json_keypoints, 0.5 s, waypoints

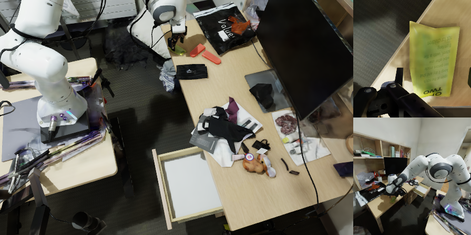R 606 279 39, 0 0 -100, 83 55 0, 74. Camera 308 -645 1024, 14 43 -89, 95 -30 0
{"arm": {"points": [605.5, 278.4, 159.2, 566.6, 252.7, 39.0, 645.4, 304.6, 39.4]}}

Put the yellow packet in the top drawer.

{"arm": {"points": [606.4, 278.5, 150.0, 567.3, 252.1, 30.0, 645.8, 305.0, 30.0]}}
